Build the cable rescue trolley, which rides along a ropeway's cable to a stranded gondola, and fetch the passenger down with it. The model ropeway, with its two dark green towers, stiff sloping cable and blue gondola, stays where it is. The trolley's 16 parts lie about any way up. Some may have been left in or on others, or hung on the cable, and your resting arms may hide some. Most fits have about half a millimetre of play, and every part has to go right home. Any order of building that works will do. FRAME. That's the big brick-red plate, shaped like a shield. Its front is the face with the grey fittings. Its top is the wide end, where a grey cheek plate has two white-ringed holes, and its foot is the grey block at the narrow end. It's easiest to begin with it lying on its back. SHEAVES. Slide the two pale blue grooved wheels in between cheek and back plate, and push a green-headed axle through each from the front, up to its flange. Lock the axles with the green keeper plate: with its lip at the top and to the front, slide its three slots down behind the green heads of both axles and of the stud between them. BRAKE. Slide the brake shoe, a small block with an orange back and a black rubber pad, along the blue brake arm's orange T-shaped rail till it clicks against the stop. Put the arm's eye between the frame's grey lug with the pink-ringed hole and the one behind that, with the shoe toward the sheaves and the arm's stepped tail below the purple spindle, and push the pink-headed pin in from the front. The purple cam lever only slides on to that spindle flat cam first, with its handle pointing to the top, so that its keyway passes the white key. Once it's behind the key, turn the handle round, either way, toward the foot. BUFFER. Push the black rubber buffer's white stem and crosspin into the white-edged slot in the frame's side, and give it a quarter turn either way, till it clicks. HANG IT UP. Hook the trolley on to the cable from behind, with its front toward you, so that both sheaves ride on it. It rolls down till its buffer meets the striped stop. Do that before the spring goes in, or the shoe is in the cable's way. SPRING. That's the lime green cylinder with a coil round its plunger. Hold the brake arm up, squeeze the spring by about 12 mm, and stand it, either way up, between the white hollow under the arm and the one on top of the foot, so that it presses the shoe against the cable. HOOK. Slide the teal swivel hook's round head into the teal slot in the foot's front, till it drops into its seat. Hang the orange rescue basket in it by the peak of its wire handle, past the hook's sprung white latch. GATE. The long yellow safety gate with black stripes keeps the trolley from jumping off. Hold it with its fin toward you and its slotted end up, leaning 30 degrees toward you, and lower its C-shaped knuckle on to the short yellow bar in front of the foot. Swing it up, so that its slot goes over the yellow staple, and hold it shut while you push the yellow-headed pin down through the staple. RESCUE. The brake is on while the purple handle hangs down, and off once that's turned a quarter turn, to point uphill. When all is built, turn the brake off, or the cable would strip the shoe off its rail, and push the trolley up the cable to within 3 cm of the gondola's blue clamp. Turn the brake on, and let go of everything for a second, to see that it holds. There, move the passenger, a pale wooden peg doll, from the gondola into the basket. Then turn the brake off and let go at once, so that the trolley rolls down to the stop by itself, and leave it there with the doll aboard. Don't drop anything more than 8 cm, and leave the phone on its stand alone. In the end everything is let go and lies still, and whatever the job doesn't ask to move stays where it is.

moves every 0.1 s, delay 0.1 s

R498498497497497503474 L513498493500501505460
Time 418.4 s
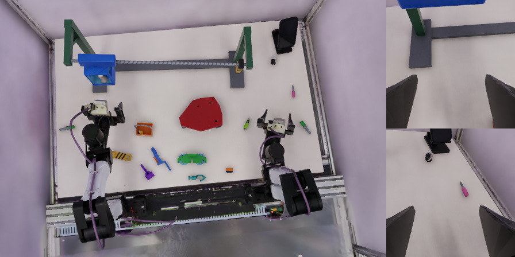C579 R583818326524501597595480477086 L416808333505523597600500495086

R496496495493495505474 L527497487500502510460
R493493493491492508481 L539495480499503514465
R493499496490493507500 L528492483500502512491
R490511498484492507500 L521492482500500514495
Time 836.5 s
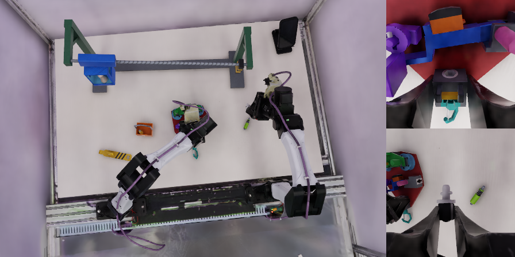C579 R551809325458576550589544508019 L497844305494594534599500517038

R470482468487488516490 L500470499501501499490
R473484471487488515490 L500458500
R473486472485487517490 L500451499508502495490
R472486472482485519490 L501445500515504491490
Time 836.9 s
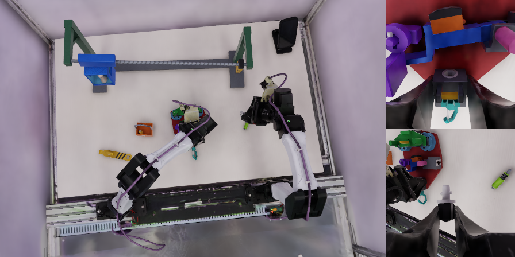C579 R545803317444575537582556511019 L495842303492595531599503516038

R471486472480483520490 L501444500523506487490
R471486471480482521490 L504441503529508484490
R471484469480481522490 L510441511535509481490
R471482469480481523490 L513442518538508480490
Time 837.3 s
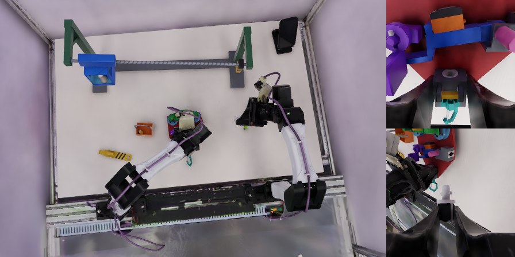C579 R539800312432571519573568509019 L491837296497593537599498511038

R471480469480481523490 L514444521540507479490
R471479468480481523490 L514442522541506479490
R472478468480482524490 L516439523541506478490
R473476468480483524490 L517434524542506476490
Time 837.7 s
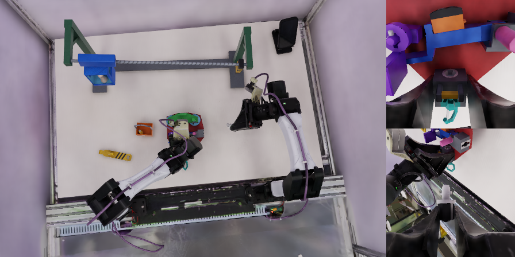C579 R532795305419558494558581507019 L488834292512582556599487499038

R473478473481485523490 L519431525543506475490
R480482480486490518490 L520434527536503477490
R480483484487492516490 L520431526536502476490
R485486489491495513490 L522434527531500478490
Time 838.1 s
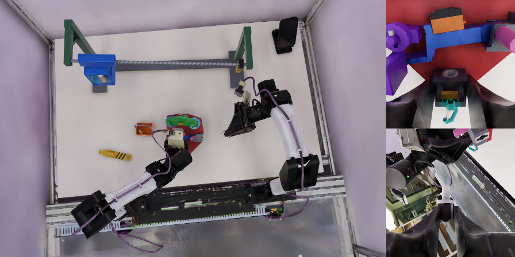C579 R527793299414547479547588502019 L487831291523570568597480488038

R482489493492496512490 L518433522533501477490
R481493497493497510490 L517431519533502477490
R481495499493498509490 L517430519533502476490
R485496501494499508490 L517431520528500477490
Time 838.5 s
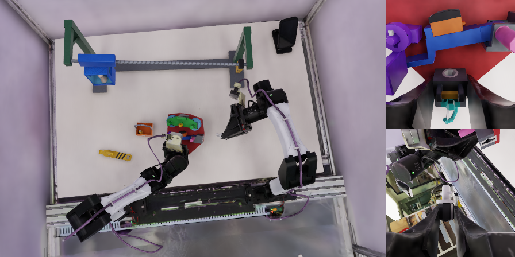C579 R524791297413541473542591501019 L487830291530560574595477480038

R489496502494500507490 L519432522525498478490
R492496501494500506490 L519434522521497479490
R490497502494500506490 L518437520520497480490
R487498502494500506490 L516440518518497481490
